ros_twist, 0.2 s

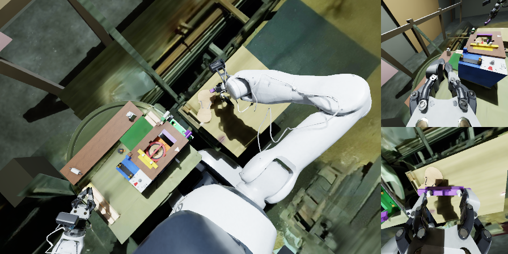R 321 -489 207, 34 -14 -93, -32 -95 2, 81. L 420 270 300, 49 -87 -9, -87 -47 -17, 0. Camera 231 -151 1132, 7 -8 -99, -73 -68 0

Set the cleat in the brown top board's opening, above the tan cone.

right_twist: {linear: {x: 0.005, y: 0.076, z: 0.029}, angular: {x: 0.00, y: -0.02, z: 0.20}}
right_gripper: {position: 0.040}
left_twist: {linear: {x: 0.000, y: 0.000, z: 0.000}, angular: {x: 0.00, y: 0.00, z: 0.00}}
left_gripper: {position: 0.000}
